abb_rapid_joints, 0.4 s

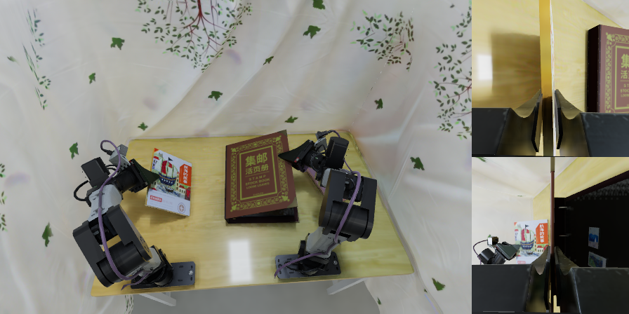R joints -21 89 35 22 -57 47, 354 -196 133, 73 62 -29, -4 -38 -92, 4. L joints 32 77 41 -15 50 -1, 307 267 124, 74 -44 -50, -5 -79 61, 13. Camera -169 -17 908, 56 -1 -83, -6 -100 -3
T_ROB_R: MoveAbsJ [-20.5,89.4,35.2,22.2,-57.1,47.2], vmax, fine, tool0;
T_ROB_R: g_MoveTo 4.0;
T_ROB_L: MoveAbsJ [31.7,77.3,40.8,-15.1,50.0,-1.2], vmax, fine, tool0;
T_ROB_L: g_MoveTo 13.4;

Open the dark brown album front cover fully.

T_ROB_R: g_MoveTo 0.0;
T_ROB_L: MoveAbsJ [36.6,85.5,40.8,-11.5,53.1,5.2], vmax, fine, tool0;
T_ROB_L: g_MoveTo 13.3;
